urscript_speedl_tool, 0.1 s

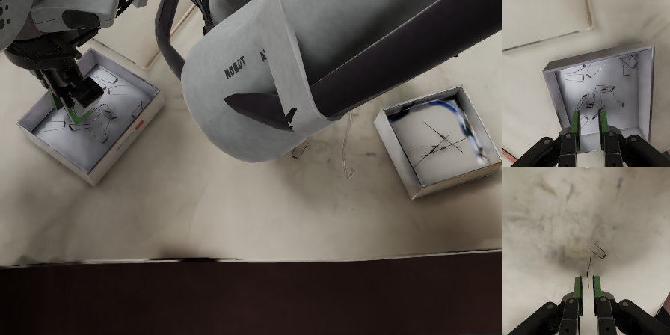R 6 656 312, 3 100 -8, 23 -8 -97, 15. L -219 654 346, -2 100 -8, 72 -4 -69, 25. Camera 689, -2 93 38, 100 2 0

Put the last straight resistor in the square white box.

speedl(in_tool([-0.001, -0.002, 0.021, 0.11, -0.02, 0.14]), a=5) # right
rq_move(212) # right
speedl(in_tool([0.000, 0.000, 0.000, 0.00, 0.00, 0.00]), a=5) # left
rq_move(181) # left
